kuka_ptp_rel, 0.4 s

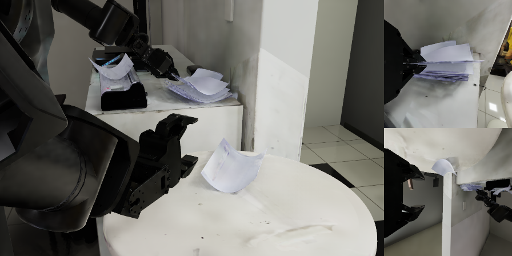R joints 31 -94 31 -143 39 20 -38, 306 -150 212, 70 72 0, 0 -1 100, 70. L joints -44 102 -72 -140 9 60 -7, 404 500 182, 70 34 -63, -64 -10 -76, 4. Camera 164 -751 462, 22 91 -35, 97 -23 0

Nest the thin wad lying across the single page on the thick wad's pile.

R: GRIP(70.5)
L: PTP_REL {A1 0.24, A2 -0.51, A3 -0.54, A4 0.44, A5 0.06, A6 0.03, A7 0.86}
L: GRIP(0.0)
